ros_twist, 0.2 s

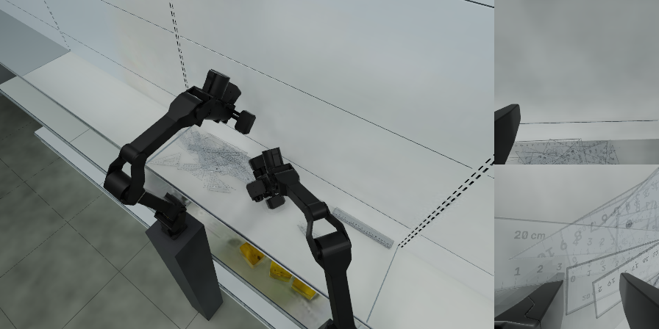R 314 178 25, 23 54 -81, 32 74 59, 31. L 347 300 269, 76 -3 -65, -3 -100 1, 86. Camera -205 -148 949, 48 36 -80, 60 -80 0

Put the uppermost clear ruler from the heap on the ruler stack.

right_twist: {linear: {x: 0.004, y: -0.004, z: 0.002}, angular: {x: 0.00, y: -0.02, z: 0.00}}
right_gripper: {position: 0.031}
left_twist: {linear: {x: 0.000, y: 0.000, z: 0.000}, angular: {x: 0.00, y: 0.00, z: 0.00}}
left_gripper: {position: 0.086}
